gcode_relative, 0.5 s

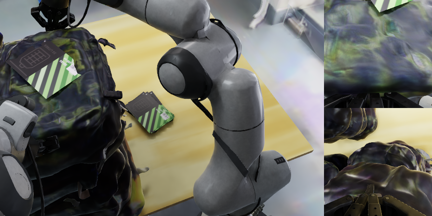R 709 -199 578, 12 36 -92, -49 -79 -37, 0. L 370 45 590, 28 -42 -87, -54 -81 22, 0. Camera -77 119 1252, 41 -43 -81, -72 -69 0

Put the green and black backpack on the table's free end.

T1 G91 G1 X-29.0 Y-61.5 Z0.5 A0.2 B-0.1 C-5.1 S0.2
T2 G91 G1 X-2.5 Y-41.1 Z0.1 A-0.1 B0.2 C-5.2 S0.1
